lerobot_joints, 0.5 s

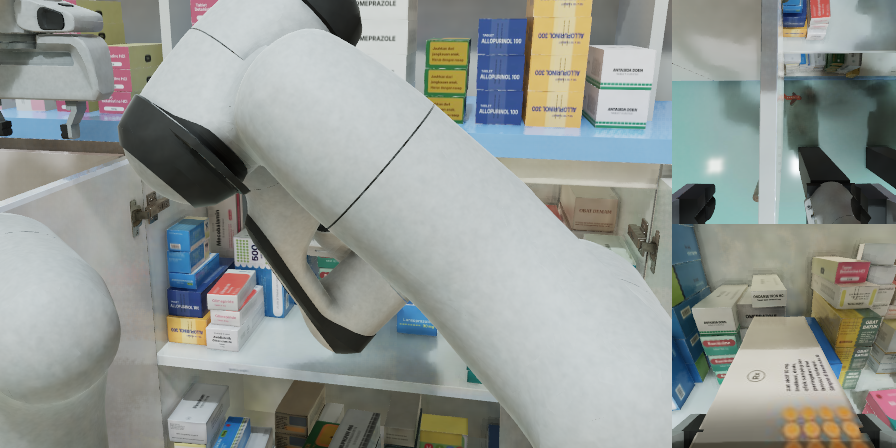R joints 92 50 -64 -139 8 205 96, 559 19 198, 85 -5 -52, -7 -100 0, 71. L joints -42 -73 41 -140 41 76 29, 266 386 436, -1 0 -100, 0 -100 0, 78. Camera -450 -141 563, 93 20 -29, 21 -98 0
{"right_j1.pos": 91.9, "right_j2.pos": 50.4, "right_j3.pos": -63.7, "right_j4.pos": -138.9, "right_j5.pos": 8.1, "right_j6.pos": 205.3, "right_j7.pos": 96.4, "right_grip.pos": 90, "left_j1.pos": -41.7, "left_j2.pos": -73.5, "left_j3.pos": 41.3, "left_j4.pos": -140.3, "left_j5.pos": 40.7, "left_j6.pos": 75.8, "left_j7.pos": 29.2, "left_grip.pos": 100}

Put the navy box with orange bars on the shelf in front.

{"right_j1.pos": 93.6, "right_j2.pos": 53.7, "right_j3.pos": -61.4, "right_j4.pos": -134.8, "right_j5.pos": 10.7, "right_j6.pos": 202.0, "right_j7.pos": 97.2, "right_grip.pos": 87, "left_j1.pos": -41.7, "left_j2.pos": -73.5, "left_j3.pos": 41.3, "left_j4.pos": -140.3, "left_j5.pos": 40.7, "left_j6.pos": 75.8, "left_j7.pos": 29.2, "left_grip.pos": 100}
